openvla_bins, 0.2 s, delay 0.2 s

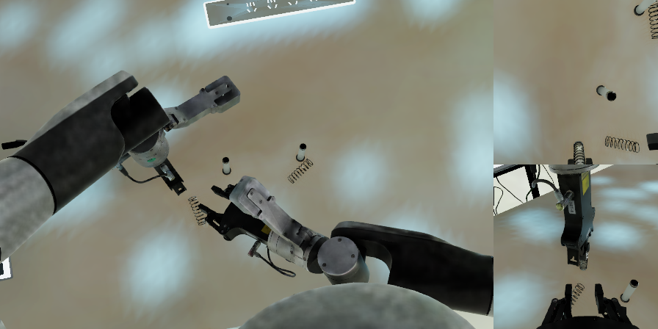R -53 61 1036, -76 -34 56, 55 -79 27, 30. L -133 16 1075, 8 28 96, 60 76 -27, 15. Camera 1079, 0 -33 -94

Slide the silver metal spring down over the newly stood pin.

128 128 128 128 128 128 114 128 129 129 128 128 128 30
